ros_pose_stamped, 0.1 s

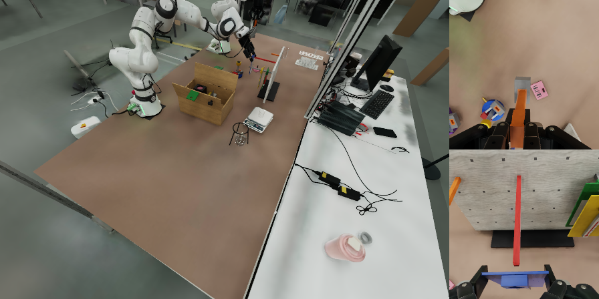R 450 158 203, 64 7 -76, 12 -99 1, 75. L 328 416 335, 6 -8 -100, 82 57 0, 15. Camera 847 -1159 868, -23 55 -81, 88 47 7
right_pose: {position: {x: 0.4502, y: 0.1577, z: 0.2027}, orientation: {x: -0.937, y: -0.057, z: -0.345, w: 0.016}}
right_gripper: {position: 0.0750}
left_pose: {position: {x: 0.3280, y: 0.4161, z: 0.3354}, orientation: {x: 0.465, y: 0.884, z: -0.020, w: 0.043}}
left_gripper: {position: 0.0148}

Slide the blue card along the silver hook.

right_pose: {position: {x: 0.4504, y: 0.1559, z: 0.2073}, orientation: {x: -0.937, y: -0.053, z: -0.344, w: 0.016}}
right_gripper: {position: 0.0347}
left_pose: {position: {x: 0.3282, y: 0.4160, z: 0.3356}, orientation: {x: 0.465, y: 0.884, z: -0.020, w: 0.043}}
left_gripper: {position: 0.0000}
